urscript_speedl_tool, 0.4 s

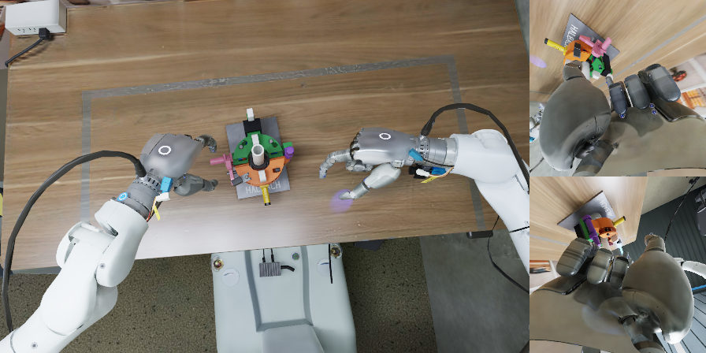R 143 679 92, -57 68 -46, 68 7 -73, 45, tips -59 -133 237, -57 -188 236, -27 -142 136, -6 -143 132, 16 -145 128. L -113 680 129, 24 97 1, -7 1 100, 57, tips -55 136 229, -54 204 229, -21 153 128, -1 156 123, 20 157 118. Camera 888, 0 99 16, 100 0 0

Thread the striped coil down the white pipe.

speedl(in_tool([0.000, 0.000, 0.000, 0.00, 0.00, 0.00]), a=5) # right
rq_move(128) # right
set_thumb([0.000, 0.000, 0.000]) # right
set_index([0.000, 0.000, 0.000]) # right
set_middle([0.000, 0.000, 0.000]) # right
set_ring([0.000, 0.000, 0.000]) # right
set_little([0.000, 0.000, 0.000]) # right
speedl(in_tool([0.009, -0.003, -0.002, 0.00, 0.00, 0.00]), a=5) # left
rq_move(93) # left
set_thumb([0.000, 0.000, 0.000]) # left
set_index([0.000, 0.000, 0.000]) # left
set_middle([0.000, 0.000, 0.000]) # left
set_ring([0.000, 0.000, 0.000]) # left
set_little([0.000, 0.000, 0.000]) # left
